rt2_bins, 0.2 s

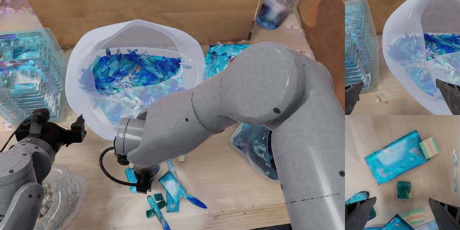R 340 14 38, 0 0 -100, 96 -29 0, 60. L 459 199 203, 80 -12 -58, -15 -99 0, 83. Camera 97 -15 843, 46 -7 -88, -14 -99 0

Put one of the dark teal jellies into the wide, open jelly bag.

0 128 128 126 128 128 129 92 128 128 128 128 128 128 0
